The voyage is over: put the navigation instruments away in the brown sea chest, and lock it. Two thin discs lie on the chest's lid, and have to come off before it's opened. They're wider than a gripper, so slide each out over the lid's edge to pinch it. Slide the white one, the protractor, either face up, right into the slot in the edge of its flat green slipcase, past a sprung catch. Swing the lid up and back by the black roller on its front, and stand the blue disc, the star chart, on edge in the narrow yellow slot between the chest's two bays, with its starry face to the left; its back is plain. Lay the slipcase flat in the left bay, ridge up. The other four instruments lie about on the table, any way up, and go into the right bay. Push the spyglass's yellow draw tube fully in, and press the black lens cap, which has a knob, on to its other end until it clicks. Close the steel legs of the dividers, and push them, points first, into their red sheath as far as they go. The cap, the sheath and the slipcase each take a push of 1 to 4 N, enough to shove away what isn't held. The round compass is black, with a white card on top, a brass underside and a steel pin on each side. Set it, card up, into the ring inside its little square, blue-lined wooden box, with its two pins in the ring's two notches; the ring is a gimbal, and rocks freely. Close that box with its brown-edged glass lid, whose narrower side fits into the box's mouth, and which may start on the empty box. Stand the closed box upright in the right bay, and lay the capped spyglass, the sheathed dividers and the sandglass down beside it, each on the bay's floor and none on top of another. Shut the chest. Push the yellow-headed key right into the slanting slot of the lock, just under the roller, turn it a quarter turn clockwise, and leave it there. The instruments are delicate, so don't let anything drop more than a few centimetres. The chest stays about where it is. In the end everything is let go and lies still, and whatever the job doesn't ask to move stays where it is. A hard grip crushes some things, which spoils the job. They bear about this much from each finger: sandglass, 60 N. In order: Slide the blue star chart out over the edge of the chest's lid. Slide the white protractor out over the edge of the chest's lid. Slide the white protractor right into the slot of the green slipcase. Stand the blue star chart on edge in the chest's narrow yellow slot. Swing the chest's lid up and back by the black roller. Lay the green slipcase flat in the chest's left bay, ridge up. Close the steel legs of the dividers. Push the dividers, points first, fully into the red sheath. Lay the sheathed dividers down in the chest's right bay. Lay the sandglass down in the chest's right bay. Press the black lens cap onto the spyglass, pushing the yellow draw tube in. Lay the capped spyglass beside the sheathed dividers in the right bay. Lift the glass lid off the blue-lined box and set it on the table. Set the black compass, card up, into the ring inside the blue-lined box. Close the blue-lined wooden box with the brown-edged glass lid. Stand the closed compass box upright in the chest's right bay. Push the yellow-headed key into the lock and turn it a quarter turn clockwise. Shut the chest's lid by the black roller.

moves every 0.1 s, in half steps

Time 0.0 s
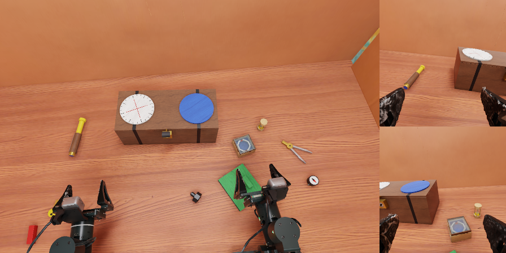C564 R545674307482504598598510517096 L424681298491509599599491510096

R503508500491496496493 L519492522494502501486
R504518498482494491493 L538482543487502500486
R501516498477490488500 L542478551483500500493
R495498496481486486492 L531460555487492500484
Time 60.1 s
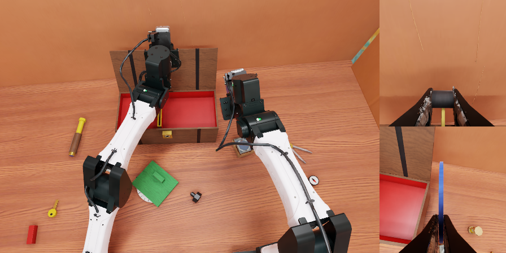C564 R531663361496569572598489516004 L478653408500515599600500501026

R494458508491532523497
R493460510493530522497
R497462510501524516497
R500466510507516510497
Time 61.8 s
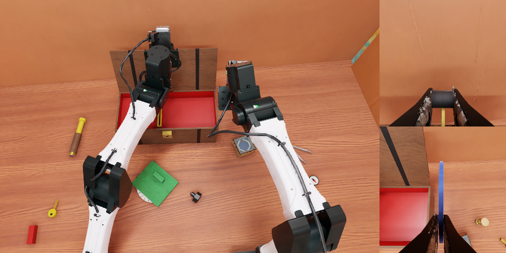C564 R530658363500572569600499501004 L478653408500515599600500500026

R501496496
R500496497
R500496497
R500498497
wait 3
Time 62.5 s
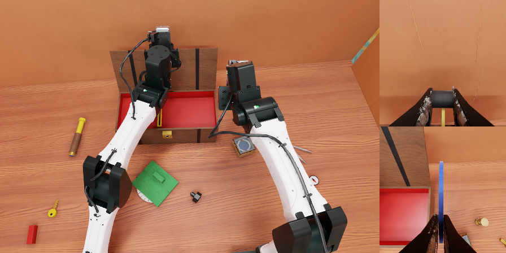C564 R530658363499572570600499502004 L478653408500515599600500500026

R501504498
R501504498
R501504498
R501504498 L500500500498500499525
R501504498 L499500502498500499525
R501504498 L500500500500500500520
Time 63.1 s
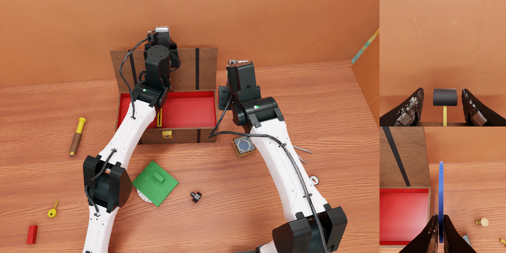C564 R530658363499572570600499502004 L477654409499516599600500501049

R501504498 L502496497
R472492497 L508494486
R445480494 L512494477
R424466496 L513492465497502500500
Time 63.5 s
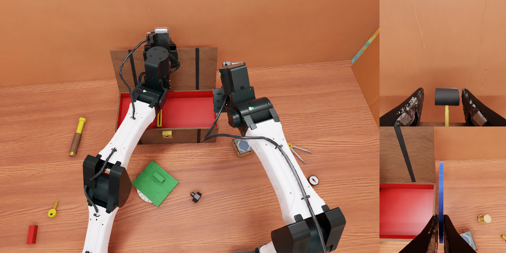C564 R525656360498573569600499504004 L477654408499514599600500501049

R446470509 L509490467
R448492513502506501497 L505482449
R440510510496508499497 L501472431494502501500
R420510510496506499497 L496464415492502501500
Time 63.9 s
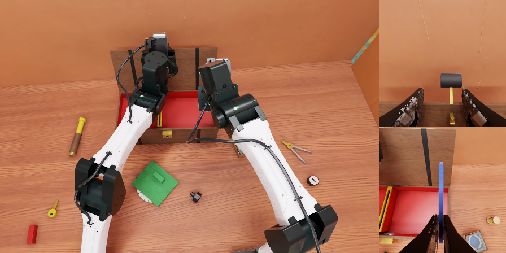C564 R516651359497571570600500504004 L475656403499518598600501501049

R440508513 L500458433
R445508514500508500497 L480446440496498499500
R440510510500508500497 L458442439490496500500
R421514509500506500497 L439436435486494499500
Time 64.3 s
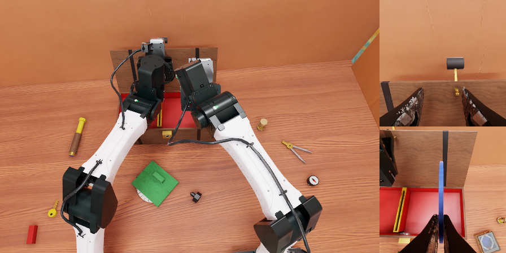C564 R503650358496571570600501505004 L472655394498528596600504501049

R438518509498506499497 L448430449495496496500
R440524510498508499497 L441432449496496495500
R437526511500508497497 L441456441490496497500
R450522513500508497497 L459470452491498498500
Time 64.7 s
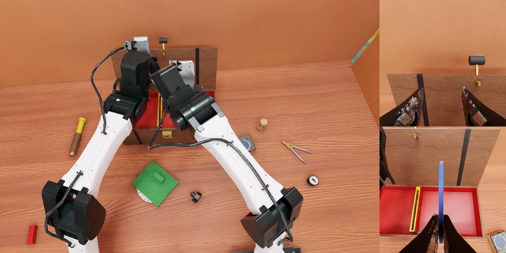C564 R491651357496571570600501505004 L462650387494535593600505505049

R472524511498506499497 L479464467
R496518515500508497497 L497468478
R501514516500506497497 L501476478
R501514516500506497497 L501476478
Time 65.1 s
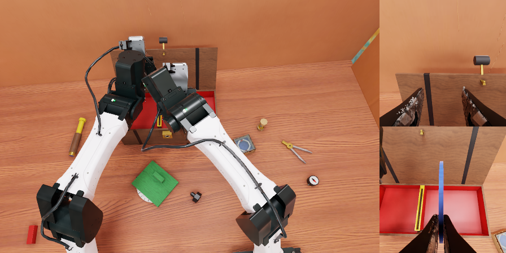C564 R489652357497571570600501504004 L460649386494536593600505505049

R501514516 L500476480
R500514513 L500476483
R501512508 L501480488
R500506503 L502492494
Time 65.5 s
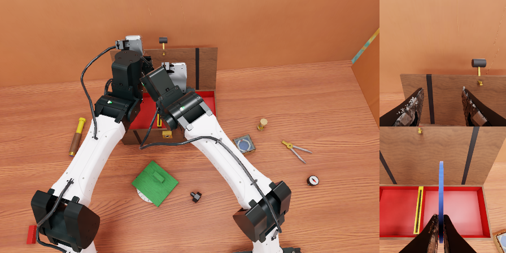C564 R489654358499571570600500502004 L460645384494534594600503505049

R502500501 L504504498
L503508500
L502506501
hold
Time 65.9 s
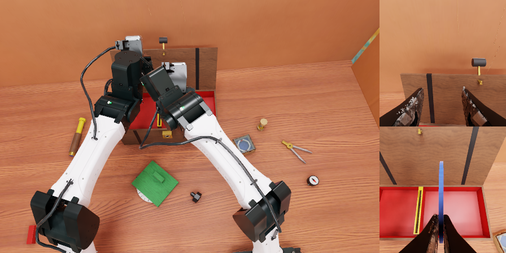C564 R489654358499571570600500502004 L460645384494534594600503505049

hold
R505504486 L484518481497506500500
R510506473 L469532462493510502500
R515508459 L457534451493514502500
R515494449 L452522447496516502506
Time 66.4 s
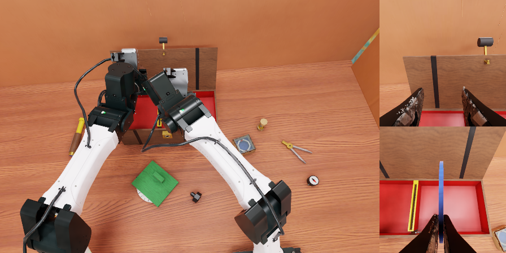C564 R491659356501574568600497501004 L455653377498540592600503501051

R511478446506498505497 L457522443498518503506
R505476444506498505497 L467530443495520504500
R493486450504498505497 L476538442494522505500
R483498460 L481542441494524505500
